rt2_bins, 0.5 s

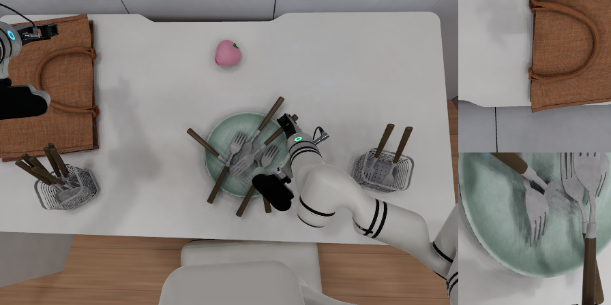R 380 -101 80, 61 3 -79, 61 62 49, 13. L 506 389 303, 58 20 -79, -11 98 17, 61. Camera 158 -9 889, 18 6 -98, -1 -100 -6

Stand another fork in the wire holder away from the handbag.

0 129 125 147 126 119 132 214 128 128 128 128 128 128 0
